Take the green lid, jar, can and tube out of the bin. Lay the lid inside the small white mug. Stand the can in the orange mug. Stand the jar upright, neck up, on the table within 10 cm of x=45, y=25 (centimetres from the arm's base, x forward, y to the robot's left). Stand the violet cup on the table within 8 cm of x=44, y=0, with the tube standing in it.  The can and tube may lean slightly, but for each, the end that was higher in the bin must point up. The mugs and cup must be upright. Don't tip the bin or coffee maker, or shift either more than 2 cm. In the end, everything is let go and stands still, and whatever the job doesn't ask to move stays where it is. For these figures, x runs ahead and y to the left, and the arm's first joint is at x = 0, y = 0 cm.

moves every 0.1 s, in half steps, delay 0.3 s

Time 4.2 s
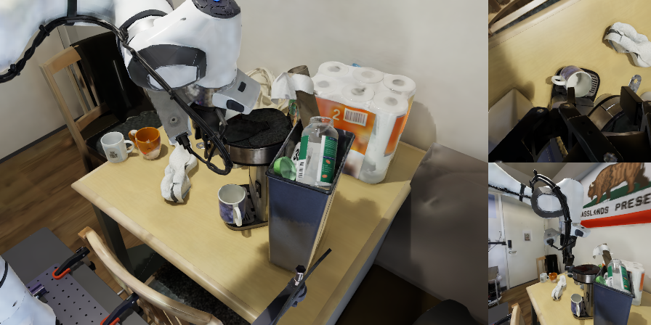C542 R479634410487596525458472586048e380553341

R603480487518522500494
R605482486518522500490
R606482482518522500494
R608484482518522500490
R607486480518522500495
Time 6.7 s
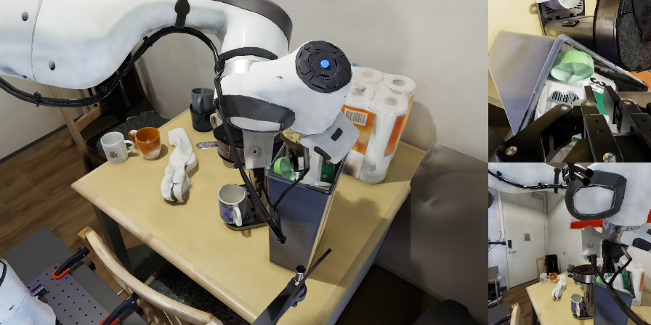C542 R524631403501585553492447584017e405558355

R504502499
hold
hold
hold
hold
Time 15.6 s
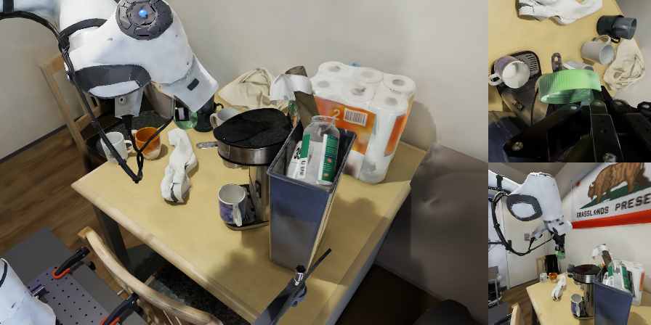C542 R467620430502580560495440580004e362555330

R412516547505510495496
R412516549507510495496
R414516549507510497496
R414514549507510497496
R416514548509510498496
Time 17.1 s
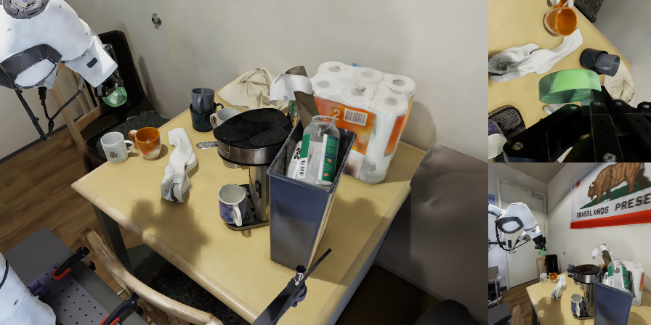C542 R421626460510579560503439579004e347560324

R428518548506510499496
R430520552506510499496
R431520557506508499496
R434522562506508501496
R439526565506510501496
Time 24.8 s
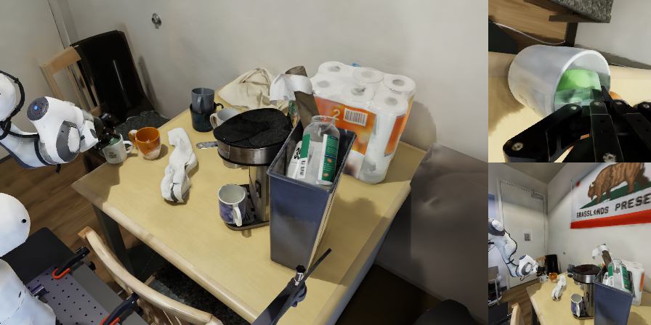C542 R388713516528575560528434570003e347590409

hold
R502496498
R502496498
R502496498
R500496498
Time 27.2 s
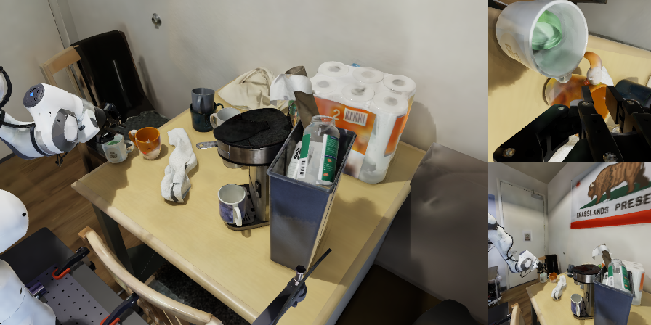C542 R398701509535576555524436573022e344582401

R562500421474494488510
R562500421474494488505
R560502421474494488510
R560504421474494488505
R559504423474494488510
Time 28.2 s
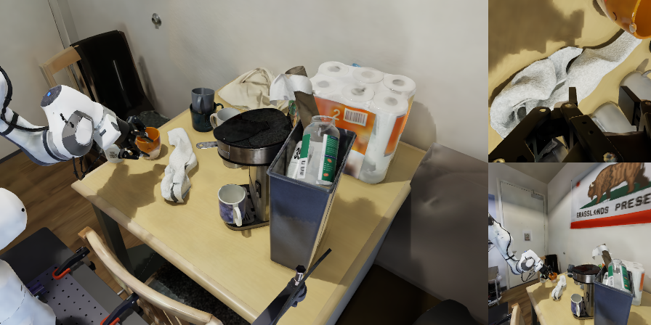C542 R426701484549580535515453587047e344578397

R569510425472494486509
R571510425473494484500
R571512425471494484509
R573512426471494484505
R575512424471496484510
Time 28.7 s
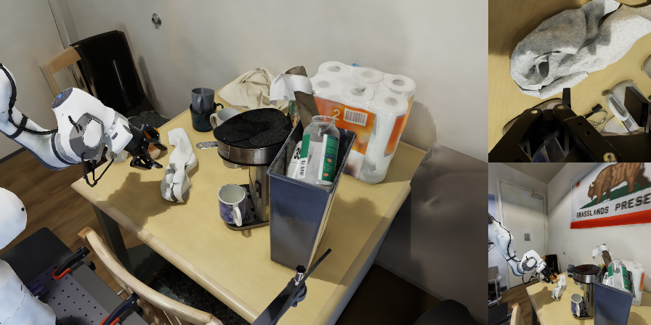C542 R439700472555580525511464593060e345577397

R577512424471496484505
R579512425471496484510
R582514423471496484500
R584514424471496484510
R584514424471494484506
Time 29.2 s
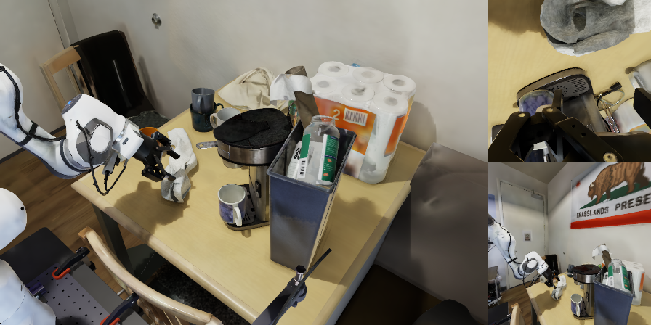C542 R451700460562577515508475597073e344581400

R581512429472494486509
R573512438474494486500
R562512448478494489505
R553514462483494492500
R547516473485494493500
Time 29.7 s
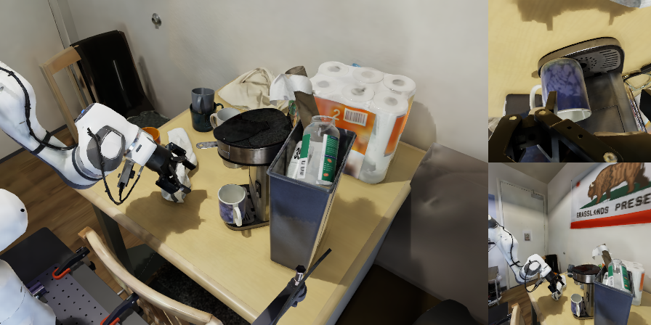C542 R465701448569572504507488599085e344586405

R541518480489492496500
R535520487490492498500
R531522490490494498500
R528524494492494500500
R527526498492494500500
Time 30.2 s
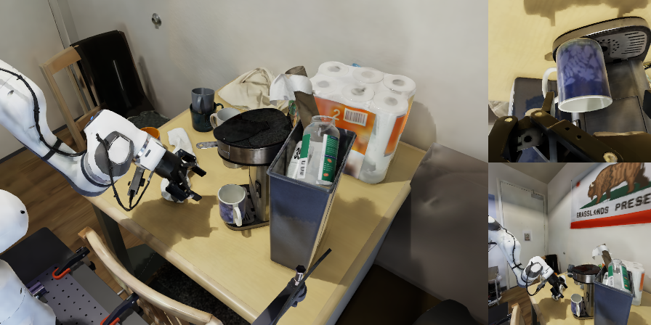C542 R473701442572569500506493600088e346590409

R527528498492494500500
R523526499492494500500
R516524499494494501500
R512520501493492503500
R508520500493494503500
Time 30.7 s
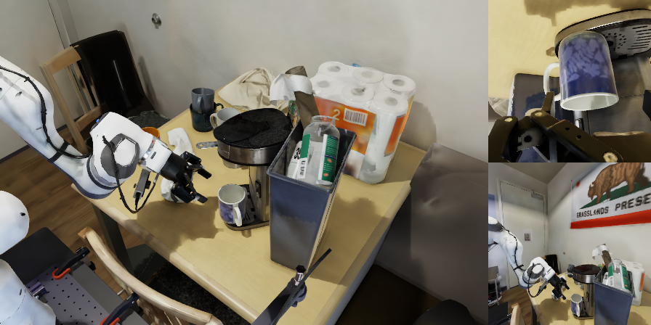C542 R477702441573568499507494600088e348592411

R507520497493494503500
R507520497493494503500
R506516499496494501500
R506510499
R504504501
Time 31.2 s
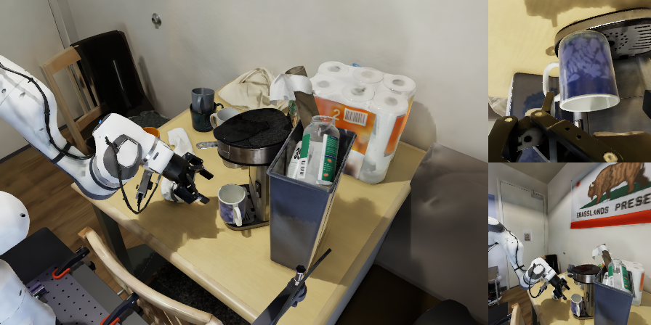C542 R478703441573568499506496600088e349593412

hold
hold
hold
hold
hold
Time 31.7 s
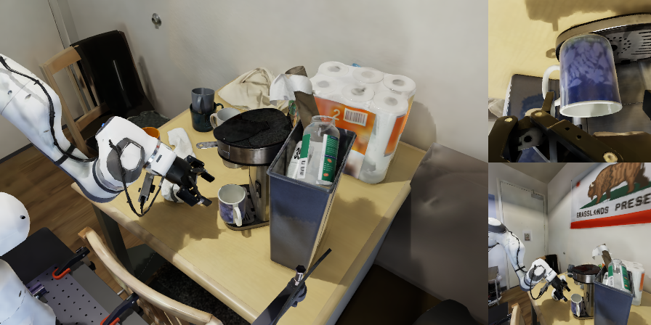C542 R479705441573569499503497600088e351594414

hold
R508504502500512500500
R518510504500524498500
R532516505501538496500
R543520509501548494500
R552526505503542495500
R557530500503534495500
R546526495503524497500
R541522488502516498500
R533518491502512500500
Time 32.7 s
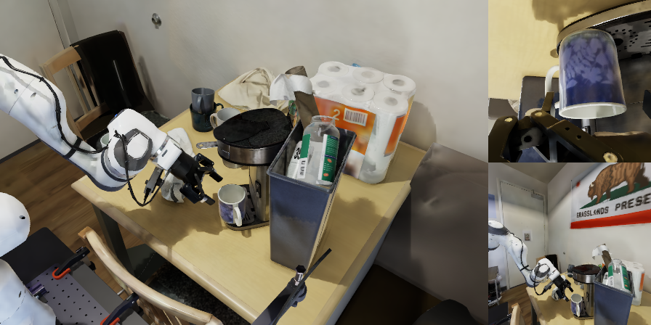C542 R484707442572568486521498598088e352598416

R526516493504510501500
R517512497504508501500
R515510499504508501500
R515510499504506501500
R517510497504506501500
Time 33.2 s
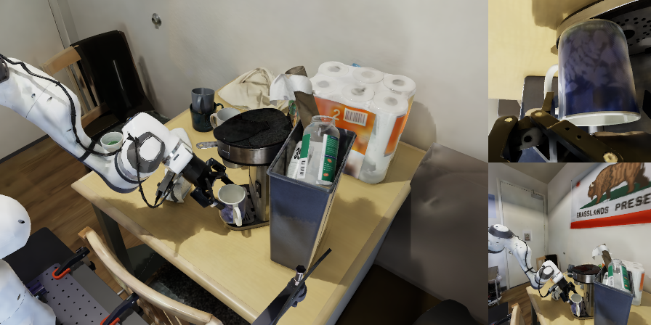C542 R491710440572566481526498596088e357603420

R515508499504506501500
R515508499504506501500
R514508501504504501500
R512506502
R508504502
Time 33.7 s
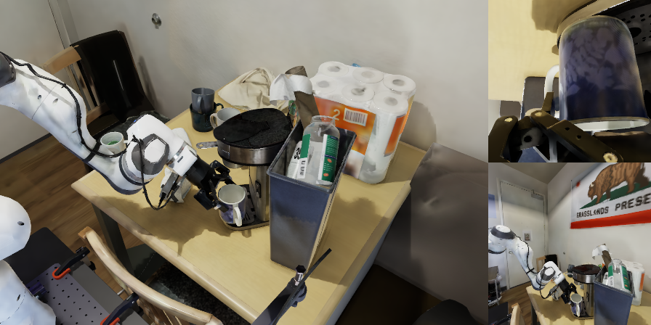C542 R493712439572567480528499596088e359605421

R505502503
R503500505
R503500505
R503500505
R503500505504502501460
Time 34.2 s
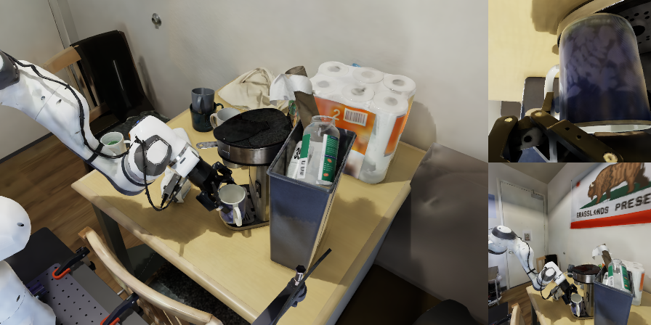C542 R495713439572567480528499596088e361605421

R502502502504502501460
R500502502502502500460
R500500502502500500460
R500500502500500500460
R500500502500500500460
hold
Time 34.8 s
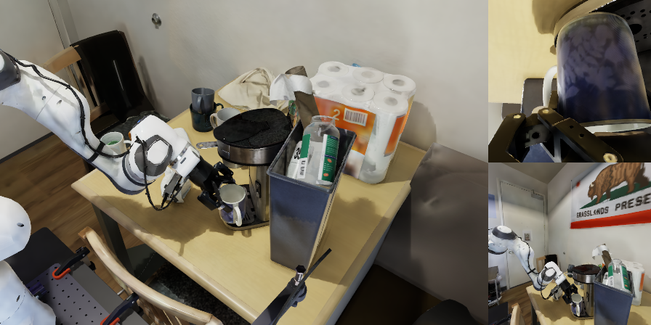C542 R495713439572567480530497595079e361605422

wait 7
R495484503
R491468504
R465466511500502500490
R438462513500506498490
R411466506498510498490
R395470496498514498490
R388478476499516496490
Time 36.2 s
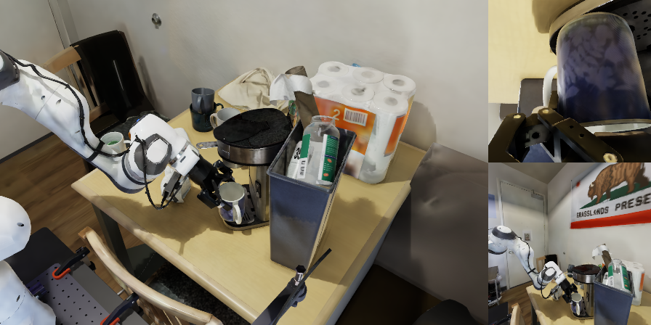C542 R494712442572567481529496596079e359605421

R392480461501518496490
R399482446501518494490
R405484437501518494490
R412484434499518494490
R422484436499516494490
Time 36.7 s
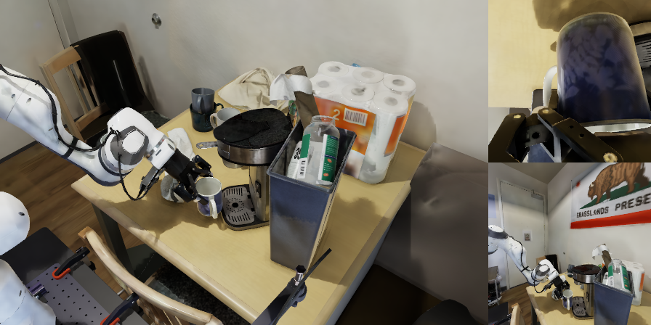C542 R476712445571567478532497595079e345605416

R435480441499514494490
R459478450501512496490
R469476453501512496490
R475476456501512496490e466488468
R472478457501512496490e468488469
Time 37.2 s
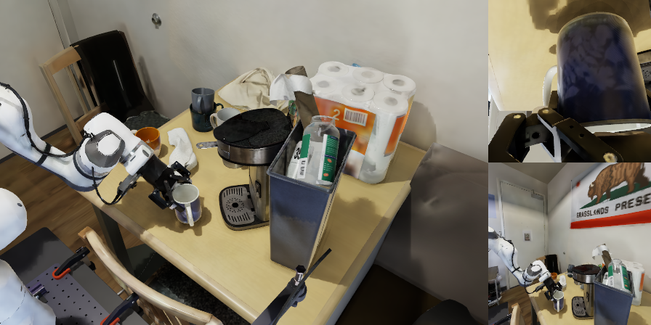C542 R461714440571565474537497593079e333605410

R472478459501510496490
R473478462499510496490
R476478460499510496490
R478478460499510496490
R478478460501510496490
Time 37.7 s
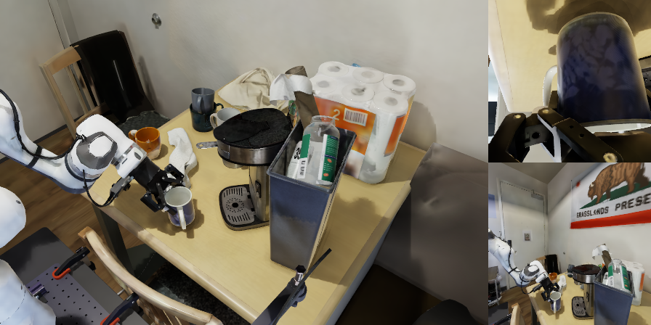C542 R456714437571565473539496592079e329605407

R483478464501508496490
R487478465501508496490
R491478467500508498490
R495478468500508498490
R496478469500508498490
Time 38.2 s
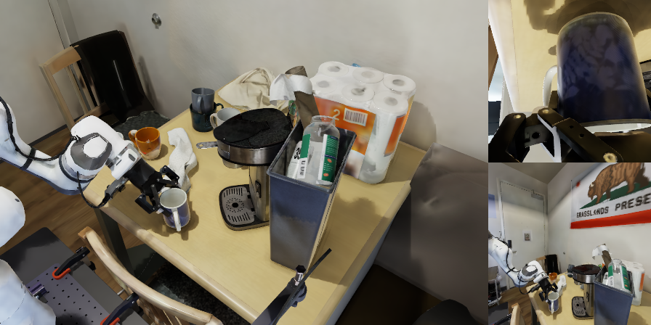C542 R453715436571565472540496591079e326604405

R496478469500508498490
R494480472500506498490
R492486482
R494492491
R497498497
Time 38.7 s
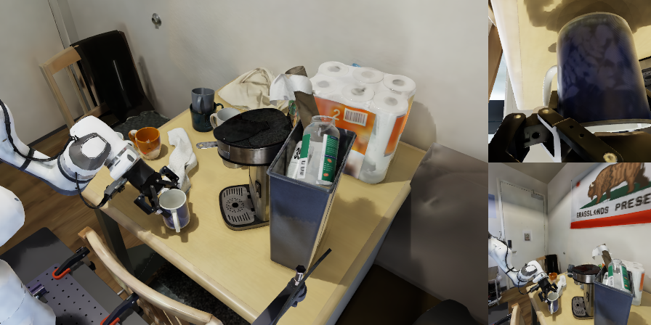C542 R453713434571564470542495591079e325604404

hold
R505500503
R505500503
R505500503
R505500503
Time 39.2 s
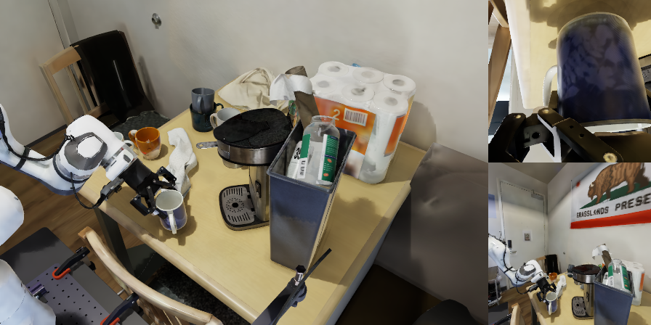C542 R451712432570565470544495590079e324602402

R505502503
R505502503
R503502503
R503502503
R503502505
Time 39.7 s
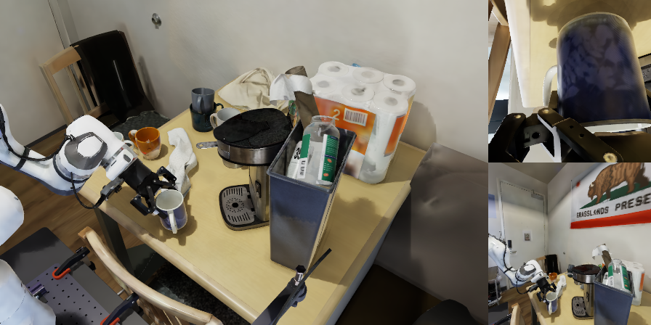C542 R452712432570564470543495590079e324602402

R503502505
R501502504
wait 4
R500510498
R502518498
R502522498
R506518501
R507518504
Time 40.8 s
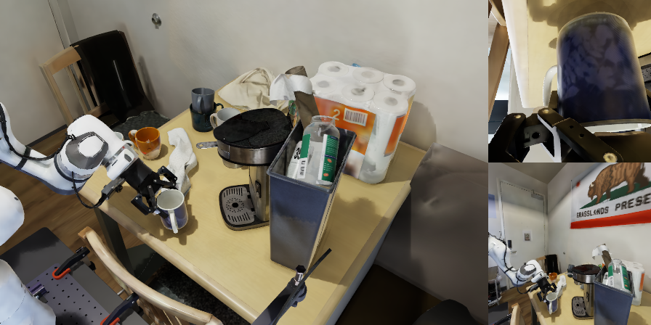C542 R452712432570564470543495590079e325602403

R507518504
R505518505500498498490
R505516505
R505514505
R505510505
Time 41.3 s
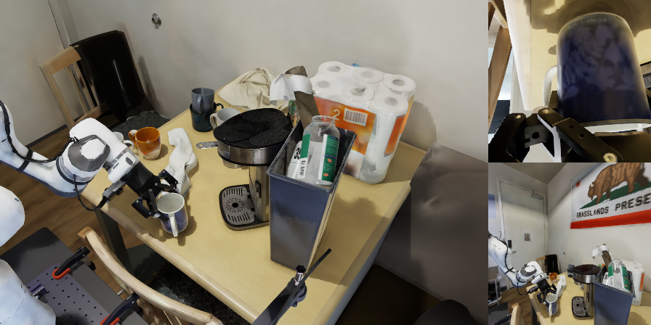C542 R452715431570564468544497590079e326604404

R505506505
R505504505
R505504505
R503504503
R502504502
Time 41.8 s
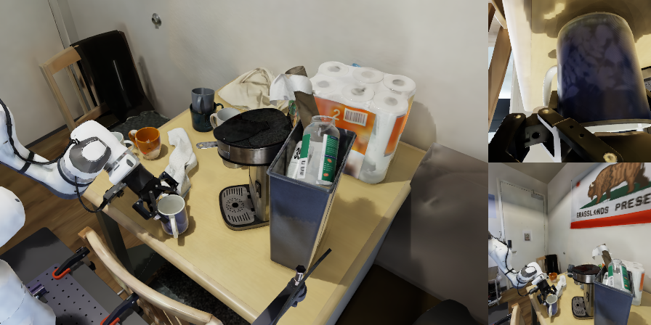C542 R452717431570564468544497590079e326605405

R502502500502500500514
R500500500500500500511
R498500500500500500511
R498500500500500500507
hold
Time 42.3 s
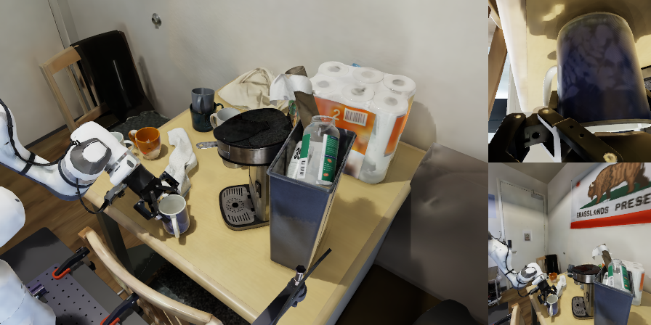C542 R453717432571564469543496590081e326606405

hold
hold
hold
hold
hold
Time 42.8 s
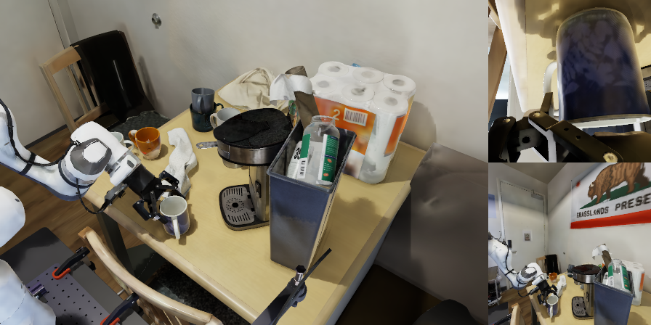C542 R453717432571564469543496590090e326606405

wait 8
R485488505
R469478512
R453464519
R441454520
R441442518501500504500
R444434515500498508500
R465422499498492512500
R483412482494486517500
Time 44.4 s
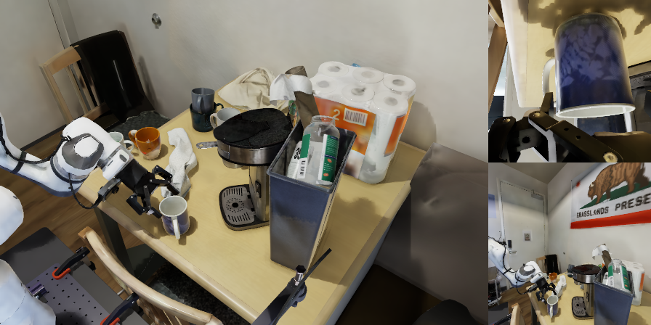C542 R447713436573562471540496591090e321605400

R499408467490482520500
R505410458489480522500
R507416459489476524500
R506422460489474524500
R506426462489472524500
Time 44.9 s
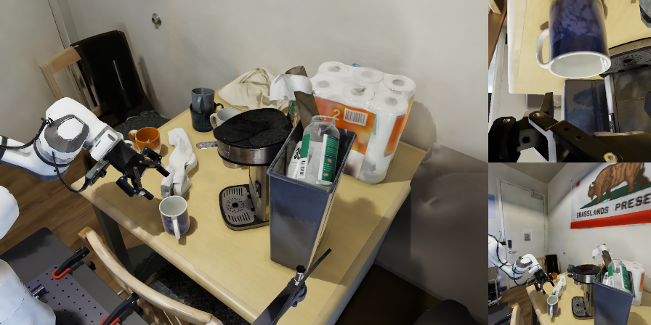C542 R444697439573564476532499595090e317596390

R506428462489472524500
R506430462489472524500
R508434463489472524500
R510436461489472524500
R515438460487472522500
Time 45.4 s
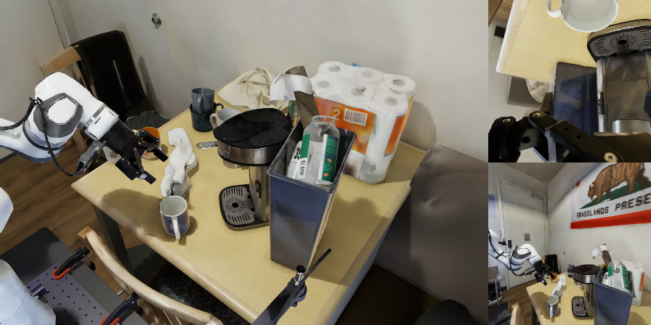C542 R447678435570569483517507598090e321582377

R519440457485472521500e538448426
R524440456483472521500
R528442453483474521500
R533442452483474521500
R539444453481474521500
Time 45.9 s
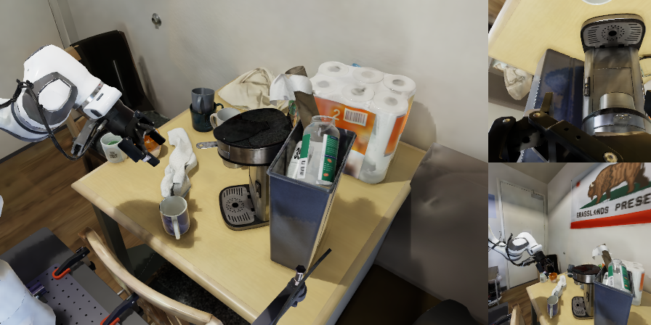C542 R450660433565576494497511599090e325572362

R542446456481472521500
R550448457481472521500
R554450456481474521500
R559454455481474521500
R563456456481474521500
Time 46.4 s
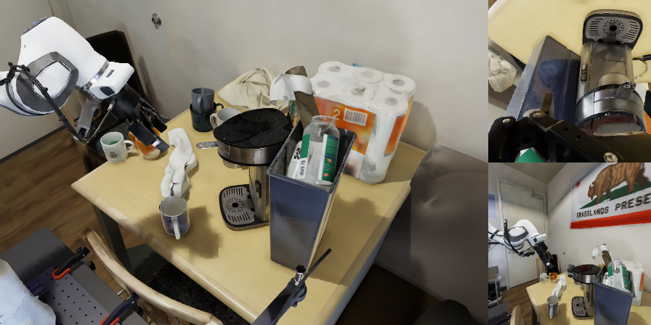C542 R456645427559581501477516596090e329567352

R569460455483474521500
R573464456483474521500
R577470457481474521500
R580474460481474521500
R586478463481472523500
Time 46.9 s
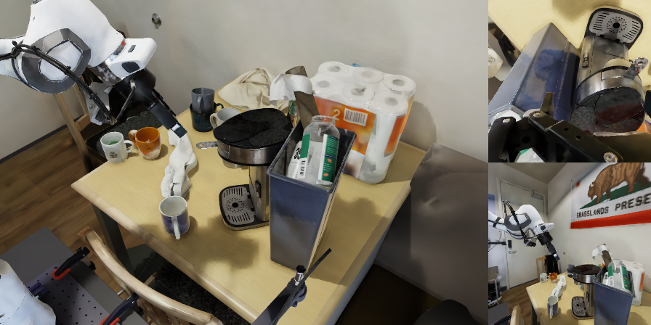C542 R466631422551586506458519589090e337562347

R591482464481472523500
R597486467481472523500
R602492471481472523500
R605500475481474523500
R609504478481474523500
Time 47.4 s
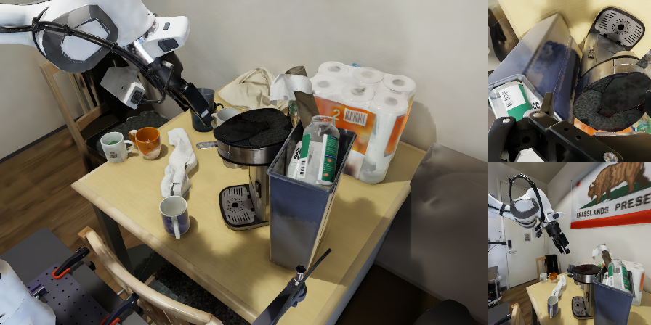C542 R478621417543590510441520578090e349557346

R612510481481474523500
R616516482481474523500
R620522483479474522500
R622526483479476522500
R625528482479476522500
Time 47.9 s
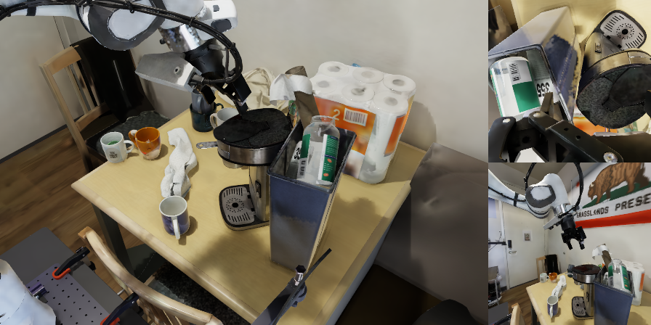C542 R493615416533594511425518564090e367553349

R627530480479476520500
R629530478479476520500
R630532476479478520500
R630532475479478520500
R632532475481478521500
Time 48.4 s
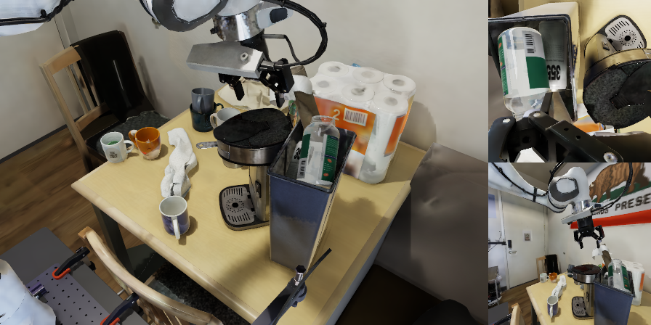C542 R510613418522597510413514547090e389554355

R604534471485488515500
R600538470485490513500
R593538469483490513500
R588536470483490513500
R571538472485496511500
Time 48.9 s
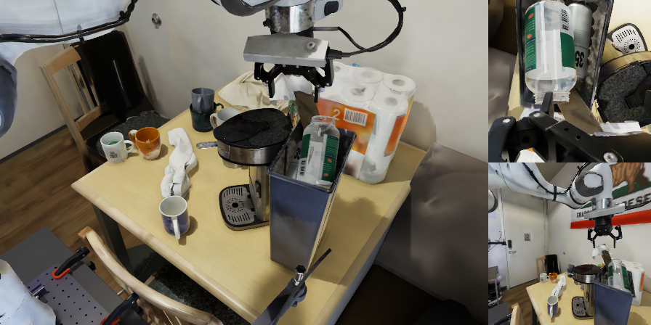C542 R526613419512599508405509531090e412563361

R565550475486498509500
R557556473486500507500
R551558472487500505500
R545558471487502505500
R540556468487504505500
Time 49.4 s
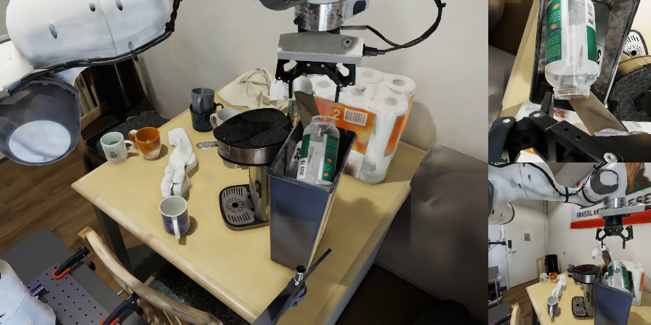C542 R535613420507600506403505522090e426573365

R534556466487504505500
R530558465487506503500
R526560465487506503500
R522556462487508503500
R522552462487508503500
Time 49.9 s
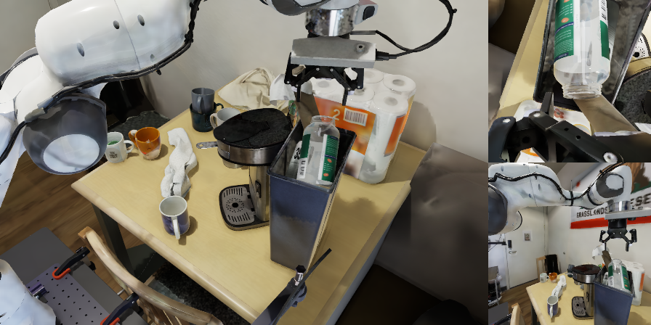C542 R539616421506600506402504519090e432580368

R522548462487508503500
R520546461487508501500
R520546461487508501500e511514504
R520544461487508501500
R517542467489506502500
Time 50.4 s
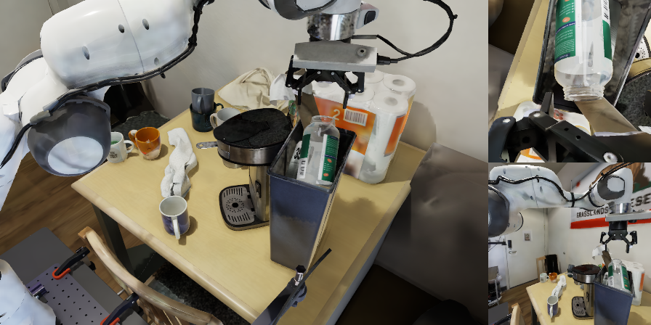C542 R540618421505600505402504519090e433581368

R513530476491504502500
R506516489
hold
R498492502
R498488502
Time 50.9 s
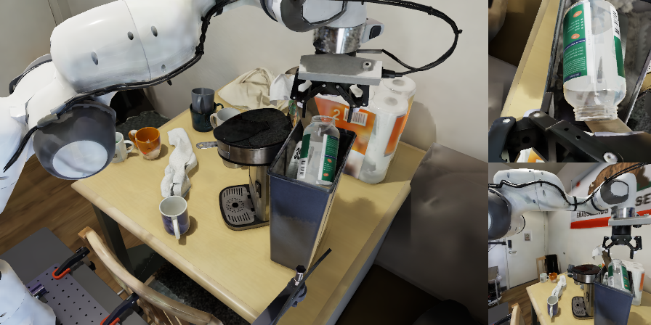C542 R542624416503600500402503521090e434583369

R498490500
R496494499
R497498497
R494500499
R494500499
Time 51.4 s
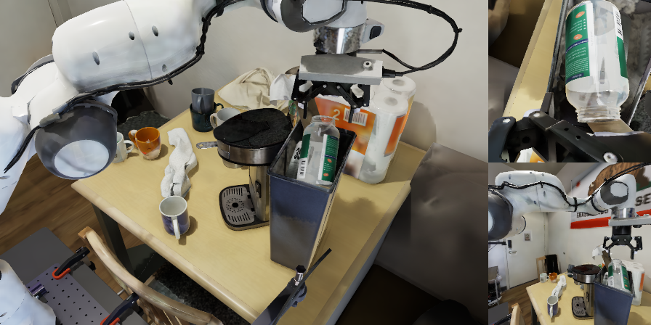C542 R543623416504600500402504521090e435583369

R496500499
hold
hold
hold
hold
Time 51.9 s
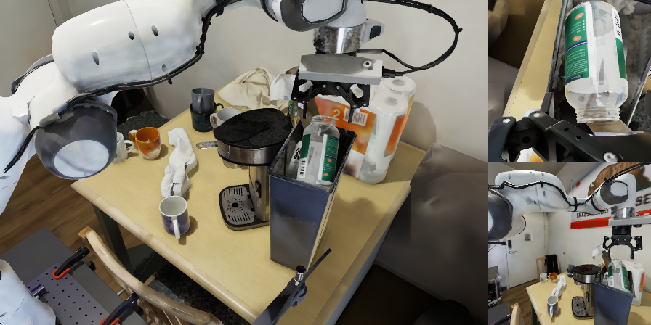C542 R542623416504600499402504521090e434583369

R497516503504502501500
R495532505507502504500
R494550507509500504500
R496560509513500505500
R494562507511500504500
R492556507510500502500
R492540507508498502500
R490532508506498499500
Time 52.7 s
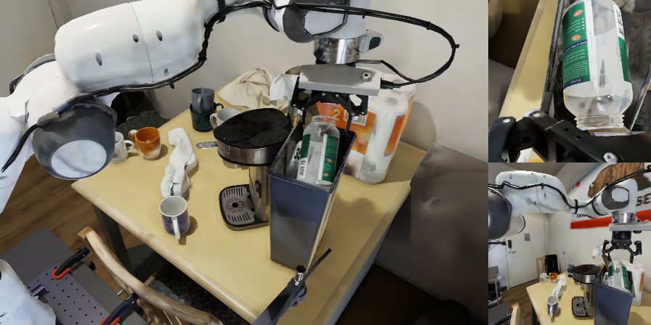C542 R542629417502600501402502522090e434582368

R490526508506498499500
R492524509506498499500
R492518507506498499500
R494518507506500499500
R494520507508500500500
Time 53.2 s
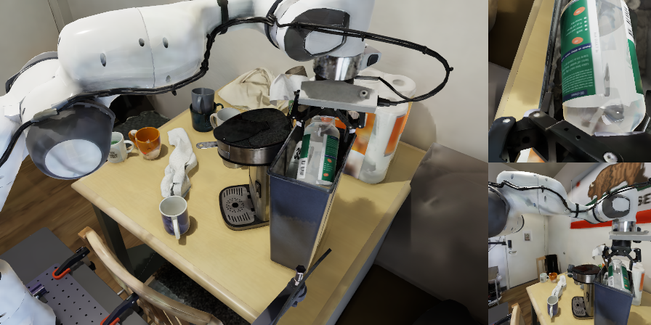C542 R542636417501600502402500522090e434581367

R496518507508500500500
R496520507506500499500
R496518507506500499500
R496514509506500499500
R496510509507500497500
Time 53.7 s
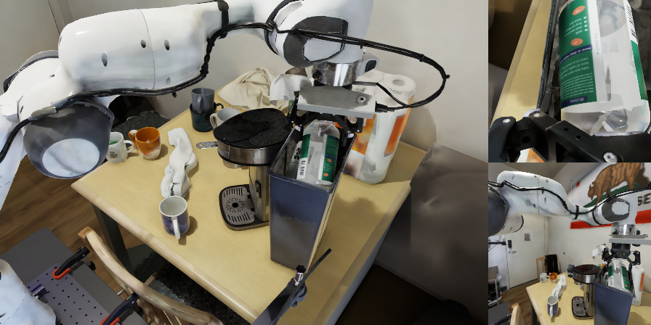C542 R542639417500600502402500522090e433581367

R496506507507500497500
R496504507507500497500
R494502507506500499500
R494502507506500499500
R495502505506500499460
